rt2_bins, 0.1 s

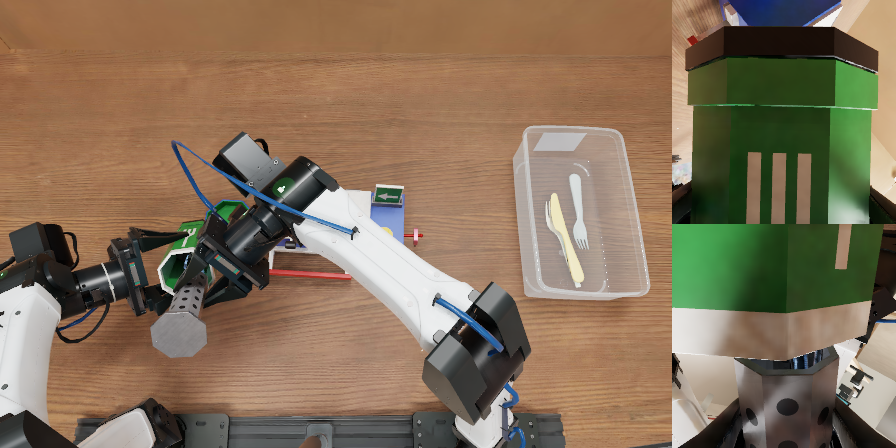R 186 159 256, -56 73 -39, -48 -67 -57, 37. L 255 200 178, 42 -83 -38, 76 9 64, 72. Camera 53 -32 861, 35 1 -94, -1 -100 -1

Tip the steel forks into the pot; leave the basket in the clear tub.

0 129 128 128 127 132 128 255 128 128 127 128 130 128 168
